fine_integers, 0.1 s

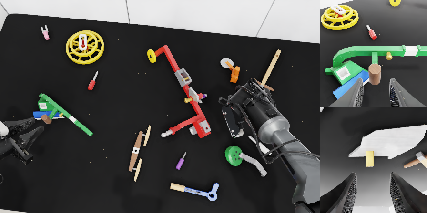R 404 -263 66, 27 -46 -85, 92 39 9, 36. L 298 325 90, 72 -48 -50, -55 -83 0, 29. Camera 103 -8 800, 36 3 -93, 9 -100 0
40409,-26278,6631,14722,21606,-3170,3572,29795,32524,8958,23920,-7160,13768,2852

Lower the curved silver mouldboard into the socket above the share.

40432,-26903,6232,14795,21712,-3644,3644,29804,32533,8956,23921,-7166,13769,2880
